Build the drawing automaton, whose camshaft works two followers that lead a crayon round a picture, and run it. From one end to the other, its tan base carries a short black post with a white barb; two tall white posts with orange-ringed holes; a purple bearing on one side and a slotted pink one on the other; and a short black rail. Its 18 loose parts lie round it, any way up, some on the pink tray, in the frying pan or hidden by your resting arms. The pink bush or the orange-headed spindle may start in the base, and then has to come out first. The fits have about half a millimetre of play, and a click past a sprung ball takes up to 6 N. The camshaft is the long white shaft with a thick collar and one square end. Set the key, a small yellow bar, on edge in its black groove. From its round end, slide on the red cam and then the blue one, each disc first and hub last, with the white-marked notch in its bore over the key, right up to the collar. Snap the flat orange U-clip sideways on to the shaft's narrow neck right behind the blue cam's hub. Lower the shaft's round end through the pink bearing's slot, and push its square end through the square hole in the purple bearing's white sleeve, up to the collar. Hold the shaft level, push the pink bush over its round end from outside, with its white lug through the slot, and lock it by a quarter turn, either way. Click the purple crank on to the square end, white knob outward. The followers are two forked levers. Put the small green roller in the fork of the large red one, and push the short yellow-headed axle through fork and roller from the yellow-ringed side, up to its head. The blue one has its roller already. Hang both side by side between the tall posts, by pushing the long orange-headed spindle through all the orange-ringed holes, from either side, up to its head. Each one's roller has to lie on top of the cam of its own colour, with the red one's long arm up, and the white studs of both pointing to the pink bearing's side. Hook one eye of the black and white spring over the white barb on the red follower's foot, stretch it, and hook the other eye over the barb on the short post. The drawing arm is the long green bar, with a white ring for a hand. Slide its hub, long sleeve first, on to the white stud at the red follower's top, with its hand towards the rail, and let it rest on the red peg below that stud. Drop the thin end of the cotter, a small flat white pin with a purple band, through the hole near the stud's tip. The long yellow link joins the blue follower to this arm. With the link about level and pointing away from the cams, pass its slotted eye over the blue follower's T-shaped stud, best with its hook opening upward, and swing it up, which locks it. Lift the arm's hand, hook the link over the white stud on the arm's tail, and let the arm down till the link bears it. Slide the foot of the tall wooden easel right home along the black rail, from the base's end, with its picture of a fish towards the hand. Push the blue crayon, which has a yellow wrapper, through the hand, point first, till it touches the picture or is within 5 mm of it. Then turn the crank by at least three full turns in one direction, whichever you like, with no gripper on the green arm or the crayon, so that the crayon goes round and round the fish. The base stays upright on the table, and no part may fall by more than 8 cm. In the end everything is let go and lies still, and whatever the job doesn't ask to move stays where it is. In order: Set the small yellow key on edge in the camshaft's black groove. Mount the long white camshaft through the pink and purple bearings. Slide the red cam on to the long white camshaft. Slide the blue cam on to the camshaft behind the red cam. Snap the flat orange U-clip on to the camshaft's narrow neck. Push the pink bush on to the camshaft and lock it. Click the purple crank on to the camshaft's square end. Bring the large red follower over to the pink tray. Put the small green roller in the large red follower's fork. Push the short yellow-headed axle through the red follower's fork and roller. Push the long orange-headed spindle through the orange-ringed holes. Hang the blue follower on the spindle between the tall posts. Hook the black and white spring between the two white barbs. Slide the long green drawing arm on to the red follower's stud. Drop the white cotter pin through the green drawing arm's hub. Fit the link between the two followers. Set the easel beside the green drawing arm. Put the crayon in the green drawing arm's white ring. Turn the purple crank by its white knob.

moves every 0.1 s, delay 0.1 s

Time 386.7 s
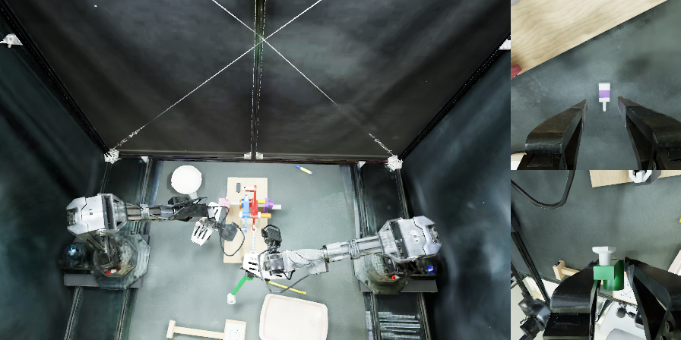C564 R498776288454589502588545485020 L462807332501600500457501410031

L495520500
L495514500
L494510500
L494507501
